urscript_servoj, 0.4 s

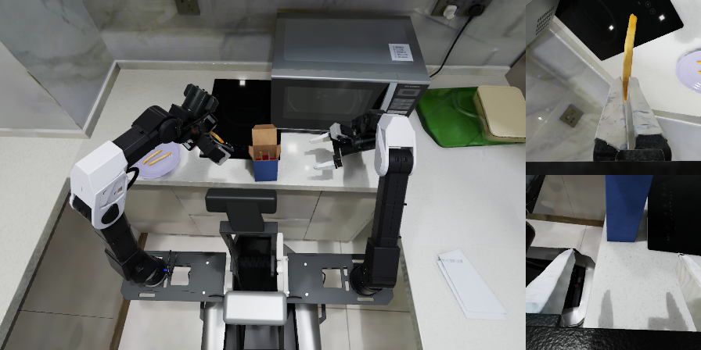R joints -1 137 -94 60 69 -102, 369 -173 128, -6 94 -35, 100 6 0, 97. L joints -34 104 -98 50 14 105, 342 153 270, 62 -6 -78, -53 71 -47, 6. Camera -147 -36 888, 49 3 -87, 4 -100 -2
servoj([-0.0187, 2.3857, -1.6421, 1.0448, 1.2091, -1.7873]) # right
rq_move(11) # right
servoj([-0.5961, 1.8068, -1.7076, 0.8694, 0.2446, 1.8380]) # left
rq_move(240) # left

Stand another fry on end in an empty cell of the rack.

rq_move(8) # right
servoj([-0.8380, 1.8990, -1.8639, 0.9592, 0.4664, 1.9425]) # left
rq_move(253) # left
